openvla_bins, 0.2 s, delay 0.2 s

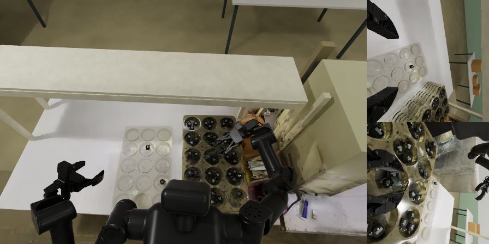R 196 159 1200, -80 56 23, -39 -76 51, 46. L -429 218 1022, 35 -32 88, 91 34 -24, 105. Camera 1371, 1 -54 -84

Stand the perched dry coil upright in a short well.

128 132 134 128 126 128 111 128 128 128 128 128 128 255
